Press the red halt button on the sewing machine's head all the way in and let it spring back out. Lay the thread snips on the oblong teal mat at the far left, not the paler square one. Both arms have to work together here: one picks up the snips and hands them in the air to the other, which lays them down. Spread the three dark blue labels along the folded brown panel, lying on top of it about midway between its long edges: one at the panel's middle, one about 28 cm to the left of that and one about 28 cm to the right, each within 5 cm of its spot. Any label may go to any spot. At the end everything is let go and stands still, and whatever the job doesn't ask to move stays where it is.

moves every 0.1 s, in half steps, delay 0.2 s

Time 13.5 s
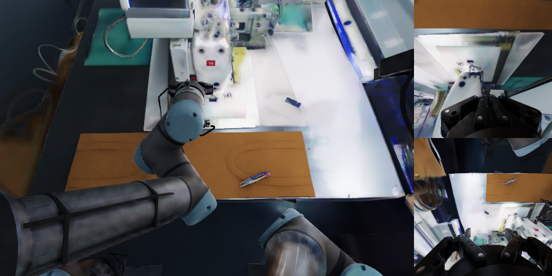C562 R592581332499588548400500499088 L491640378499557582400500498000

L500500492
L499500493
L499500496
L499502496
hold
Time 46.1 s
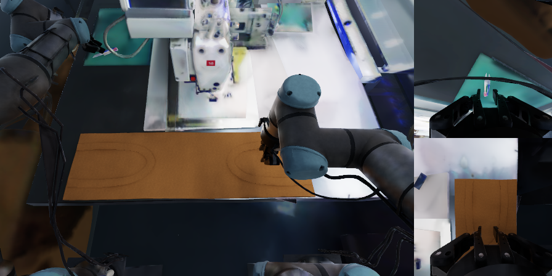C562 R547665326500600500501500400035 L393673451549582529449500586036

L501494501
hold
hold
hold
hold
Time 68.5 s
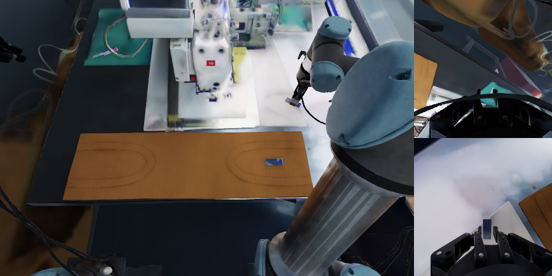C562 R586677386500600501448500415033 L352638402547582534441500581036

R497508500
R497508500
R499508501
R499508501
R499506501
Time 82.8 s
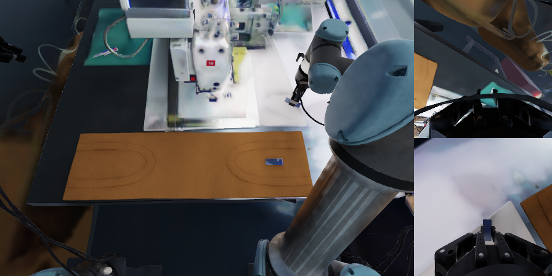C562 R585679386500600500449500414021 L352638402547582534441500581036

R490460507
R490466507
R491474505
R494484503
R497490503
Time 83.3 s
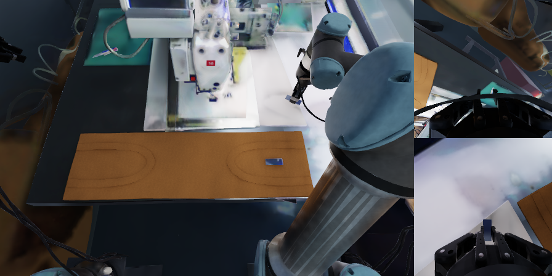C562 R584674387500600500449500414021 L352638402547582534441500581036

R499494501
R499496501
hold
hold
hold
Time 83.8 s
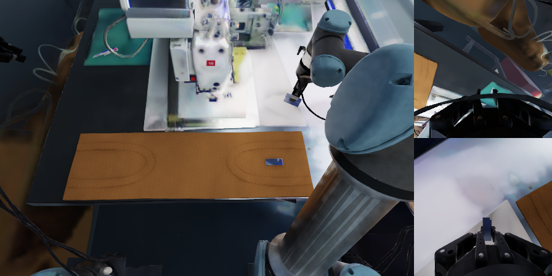C562 R584673387500600500449500414021 L352638402547582534441500581036

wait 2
R486496486500496500490
R452480447500484500490
R405462386500468500490
R359448316500450500490
R377456338500456500490
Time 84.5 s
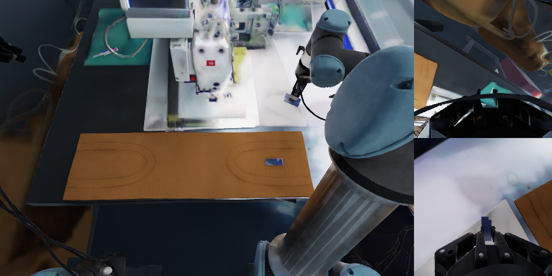C562 R581671384500600500452500412021 L352638402547582534441500581036

R361460292500446500490
R359472261500440500490
R389482301500450500490
R393494281500446500490
R409506293500450500490
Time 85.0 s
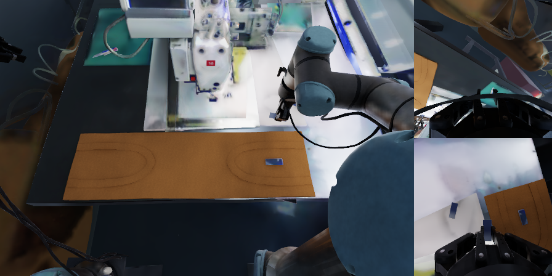C562 R560664354500600500478500402021 L352638402547582534441500581036

R426512322500458500490
R450512370500470500490
R470510420500480500490
R485508456500490500490
R493504479
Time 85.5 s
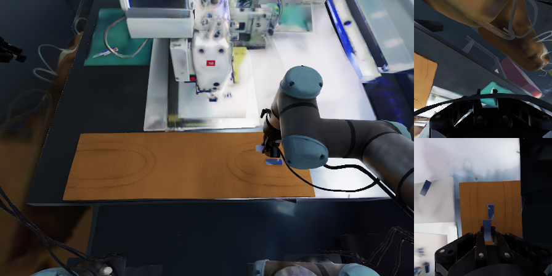C562 R548665328500600500499500400021 L352638402547582534441500581036

R497504489
R497502494
R500502497
hold
hold
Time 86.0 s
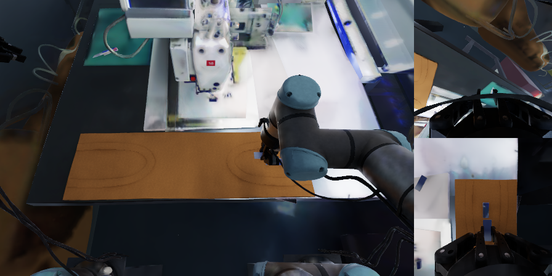C562 R547665326500600500501500400021 L352638402547582534441500581036

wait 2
R487502507
R452504516
R396510528
R332520533
R273532529
R230546513
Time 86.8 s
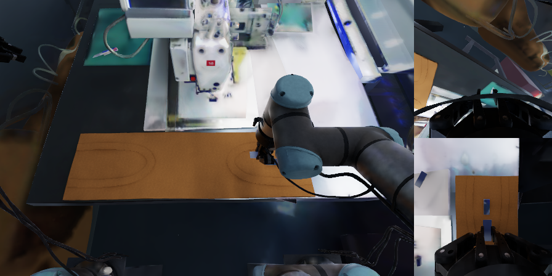C562 R540666328500600500501500400021 L352638402547582534441500581036

R281540503
R275546483
R296546469
R328542465
R376532472
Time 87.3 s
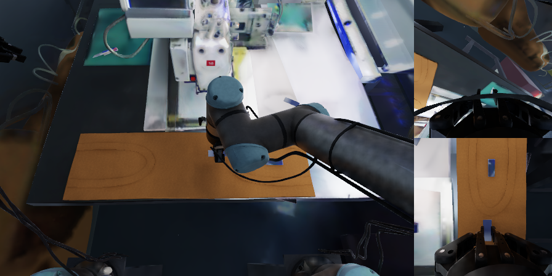C562 R506672329500600500501500400021 L352638402547582534441500581036

R423520480
R459510489
R480506494
R490502498
R494502500
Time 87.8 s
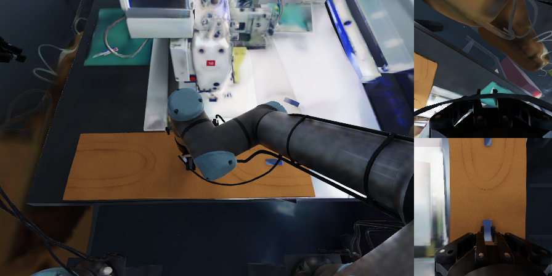C562 R491676326500600500501500400021 L352638402547582534441500581036

hold
hold
hold
hold
hold
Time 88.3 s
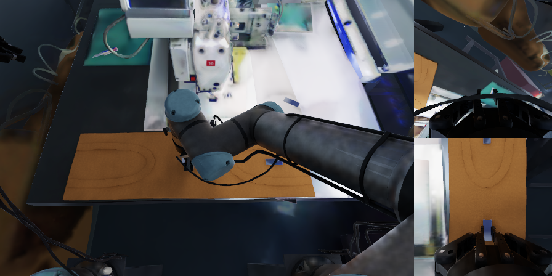C562 R490676326500600500501500400021 L352638402547582534441500581036

R503508500
R503518500
R503520500
R503524497
R501522499
R501520499
R501516499
R501512499499500499514
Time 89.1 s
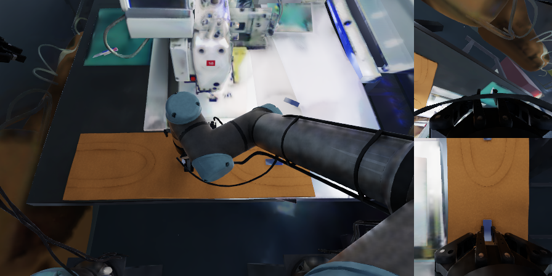C562 R490679326500600501501501400021 L352638402547582534441500581036

R501508499499500499512
R501506499499500499512
R501502499500500500512
R501488499499500501508
R501476499
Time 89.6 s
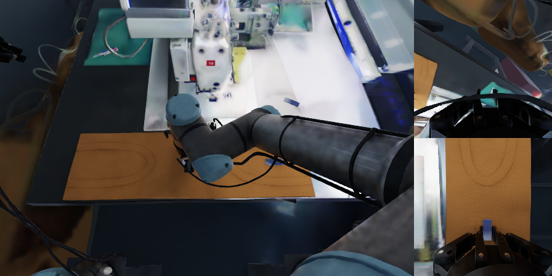C562 R490680326500600500501500400034 L352638402547582534441500581036

R501464499
R500454500
R500452500
R500462500
R499472501
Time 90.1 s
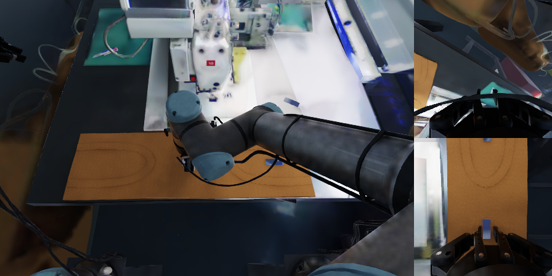C562 R490677325500600499501499400033 L352638402547582534441500581036

R499482501
R499490501
R500494500
R500496500
R500496500
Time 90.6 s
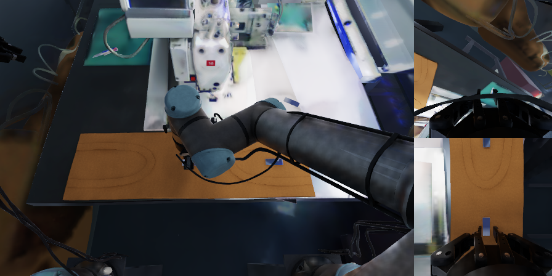C562 R490674325500600499501499400033 L352638402547582534441500581036

hold
hold
hold
hold
hold
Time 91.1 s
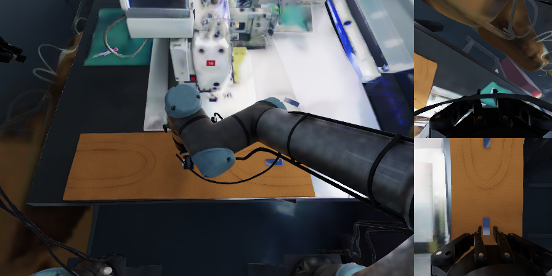C562 R490673326500600500501500400033 L352638402547582534441500581036

R518498505
R565488518
R630476528
R697466532
R751460525
R708468514
R718472496
R710478479
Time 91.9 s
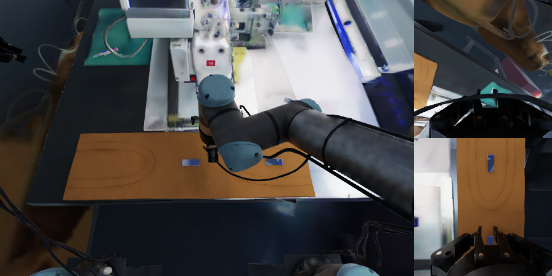C562 R515668330500600500501500400033 L352638402547582534441500581036

R697484469
R662490466
R609496472
R565498482
R534500489
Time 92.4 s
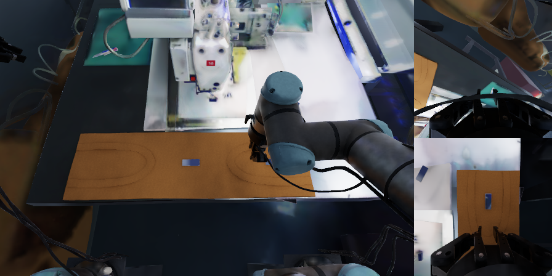C562 R543665327500600500501500400033 L352638402547582534441500581036

R516500493
R506500497
hold
hold
hold
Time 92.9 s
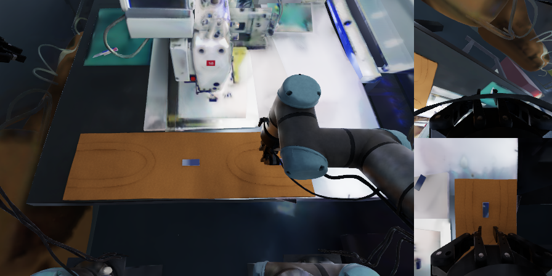C562 R547665326500600500501500400033 L352638402547582534441500581036

hold
R507500519501504499500
R526496567501514499500
R555496635501532499500
R595502711500550500500
R585504684500544500500
R619520722500554500500
R647538739500560500500
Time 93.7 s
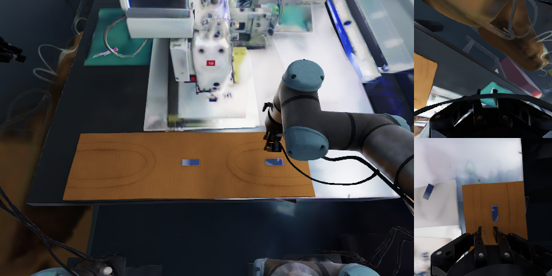C562 R554665342500600500488500401033 L352638402547582534441500581036

R623536695500548500500
R642552699500552500500
R642560680500548500500
R626558648500542500500
R593544605500530500500
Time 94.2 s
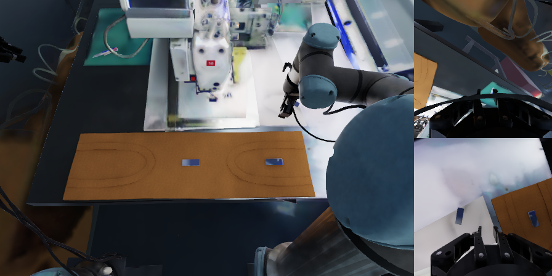C562 R573670373500600500462500408033 L352638402547582534441500581036

R560530565500520500500
R532516536500510500500
R515508519
R507504510
R504504504
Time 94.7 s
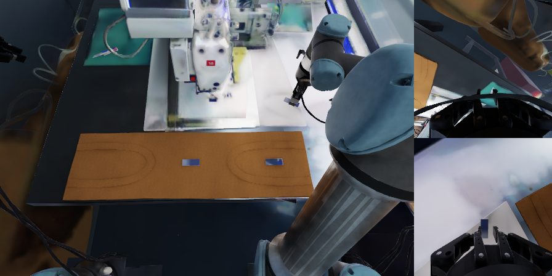C562 R584675386500600499450500413033 L352638402547582534441500581036

R503502503
hold
hold
hold
hold
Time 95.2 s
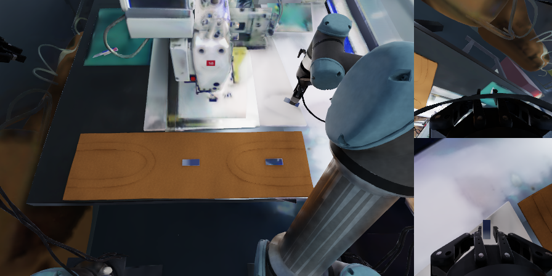C562 R585676387500600500450500413033 L352638402547582534441500581036

R497502500
R496504501
R494506503
R493508501
R491510503500498500500
R494508503
R494508503
R496508501
R497508500
R497508500
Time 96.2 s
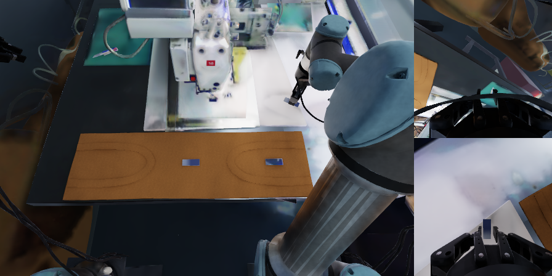C562 R584677387500600500450500413033 L352638402547582534441500581036

R497508500
R499510499
R499510499
R499510499
R499508499
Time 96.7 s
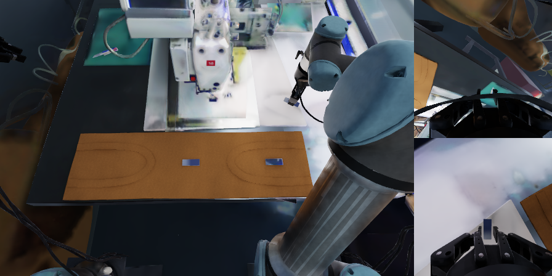C562 R584678387500600500450500413033 L352638402547582534441500581036

R497508497
R497508497
R497506497
R497504497
R499504499
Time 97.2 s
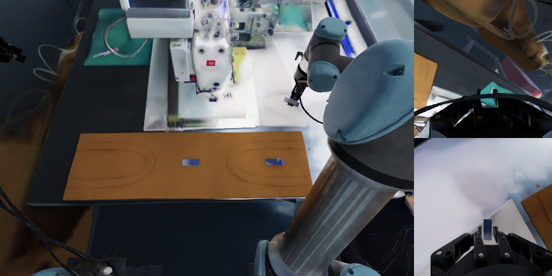C562 R584679387500600500450500413033 L352638402547582534441500581036

hold
hold
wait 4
R500498500500500500484
R500498500500500500484
R500498500500500500484
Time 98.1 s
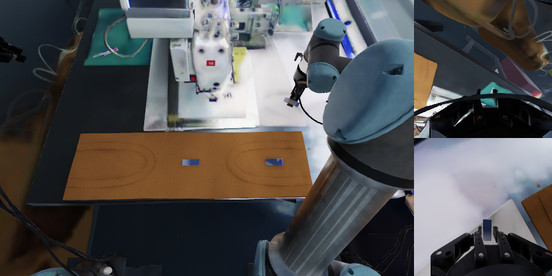C562 R584680387500600500451500413033 L352638402547582534441500581036

hold
R499498499500500500494
hold
hold
hold
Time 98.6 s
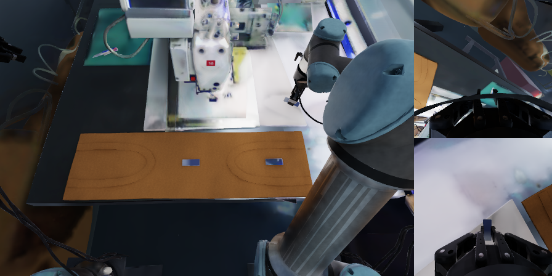C562 R584679387500600500451500413021 L352638402547582534441500581036

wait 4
R499492499
R499486499
R496476501
R493464504
R491456508
R493460507
R496470507
R497480506
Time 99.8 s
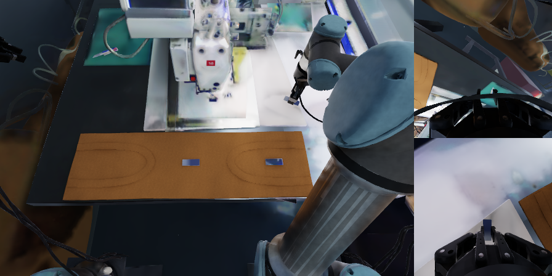C562 R583676387500600499451499413021 L352638402547582534441500581036

R499486504
R500490503
R500492503
R500494503
R500496503
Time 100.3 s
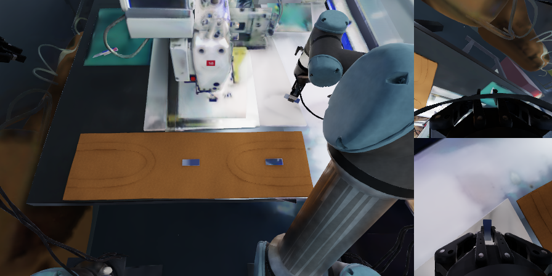C562 R583674388500600499451500413021 L352638402547582534441500581036

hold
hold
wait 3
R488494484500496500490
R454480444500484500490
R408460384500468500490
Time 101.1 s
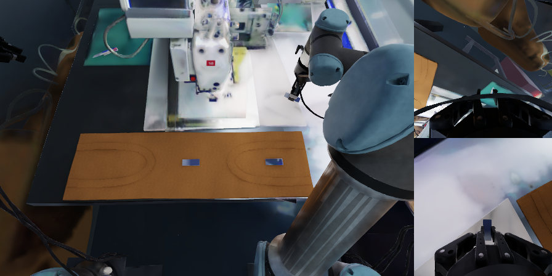C562 R583673388500600500451500413021 L352638402547582534441500581036

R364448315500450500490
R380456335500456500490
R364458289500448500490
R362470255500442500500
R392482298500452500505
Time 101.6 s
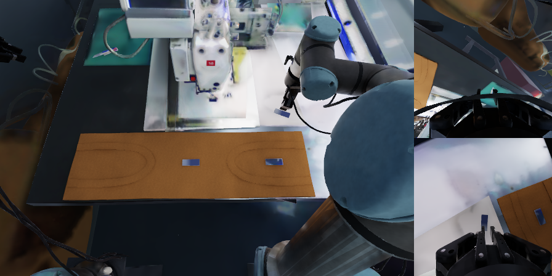C562 R568667368500600500468500405012 L352638402547582534441500581036

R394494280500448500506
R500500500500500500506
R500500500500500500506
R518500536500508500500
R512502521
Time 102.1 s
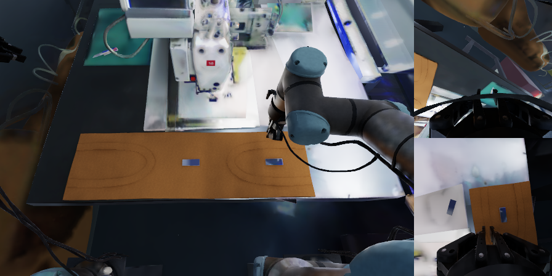C562 R555664346500600500486500401017 L352638402547582534441500581036

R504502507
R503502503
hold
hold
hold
